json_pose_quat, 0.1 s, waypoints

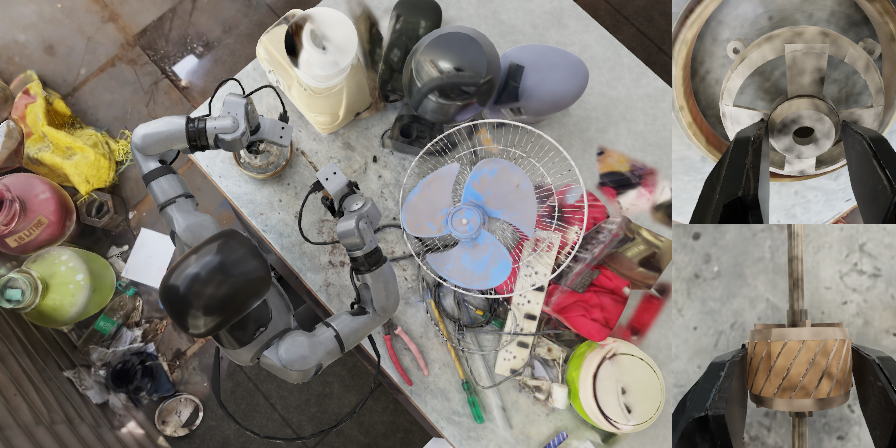R 279 69 49, 5 55 -83, 100 -6 2, 50. L 219 268 59, -1 -3 -100, -79 -62 3, 36. Camera 150 -93 938, 9 11 -99, 75 -66 -1
{"right": {"position": [0.279, 0.069, 0.049], "rotation": [0.192, -0.695, -0.658, -0.218], "gripper": 0.050}, "left": {"position": [0.219, 0.268, 0.059], "rotation": [0.016, 0.899, -0.438, 0.001], "gripper": 0.036}}

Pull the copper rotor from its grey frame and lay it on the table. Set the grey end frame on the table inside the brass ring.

{"right": {"position": [0.284, 0.068, 0.035], "rotation": [0.174, -0.694, -0.662, -0.224], "gripper": 0.035}, "left": {"position": [0.221, 0.270, 0.045], "rotation": [0.010, 0.901, -0.433, 0.006], "gripper": 0.020}}
